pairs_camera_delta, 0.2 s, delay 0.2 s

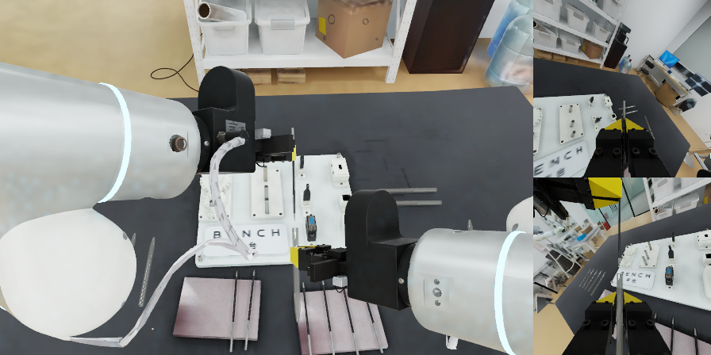R 45 107 508, -64 3 77, 77 0 64, 8. L 30 -32 508, 64 1 77, 77 -3 -64, 2. Camera 592, -1 -66 -75

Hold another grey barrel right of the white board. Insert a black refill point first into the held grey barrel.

R: position x=+1 y=+0 z=+0 grip=-8 | L: position x=+1 y=+9 z=+0 rotation rx=+0.1 ry=+0.0 rz=+0.0 grip=-2
